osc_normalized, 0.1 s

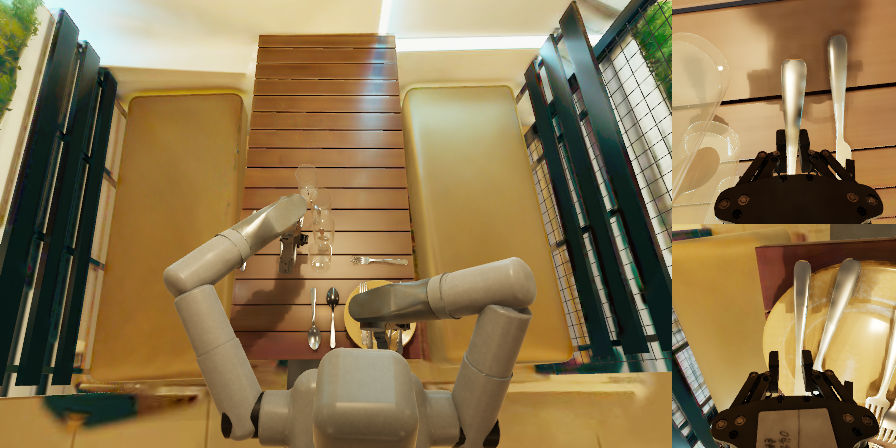R 221 -139 100, -1 -40 -92, 3 91 -40, 20. L 480 191 53, -1 1 -100, 6 100 0, 10. Camera 68 54 1231, 39 0 -92, 4 -100 1

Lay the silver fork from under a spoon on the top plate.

[0.038, 0.029, 0.011, 0.072, 0.048, -0.048, -0.03, -0.061, 0.014, 0.001, 0.000, 0.000, 0.000, 1.00]
